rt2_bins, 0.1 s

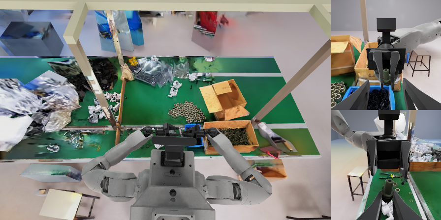R 402 -96 252, -5 100 0, 100 5 -1, 15. L 403 -58 276, 4 -100 0, -100 -4 1, 46. Camera -108 38 1422, 51 0 -86, 3 -100 2

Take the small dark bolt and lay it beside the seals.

0 128 128 128 128 128 128 255 127 126 129 127 128 128 124
